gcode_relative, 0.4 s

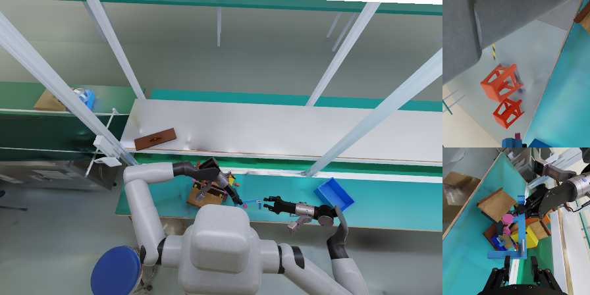R 233 -220 267, 23 90 -37, 63 15 76, 29. L 234 -90 247, -45 -62 -64, 76 10 -64, 6. Camera 12 8 1196, 49 1 -87, 6 -100 2

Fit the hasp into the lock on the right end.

T1 G91 G1 X-0.4 Y11.0 Z0.0 A0.0 B0.0 C0.0 S30.9
T2 G91 G1 X0.0 Y0.0 Z0.0 A0.0 B0.0 C0.0 S0.0
